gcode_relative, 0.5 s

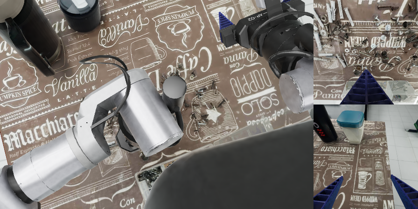R 439 -237 128, 82 9 -57, 13 -99 3, 103. L 233 24 36, 0 0 -100, 11 -99 0, 1. Camera 142 35 896, 18 -5 -98, -27 -96 0

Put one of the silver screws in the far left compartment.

T2 G91 G1 X-8.4 Y1.9 Z16.4 A0.0 B0.6 C-2.5 S0.0
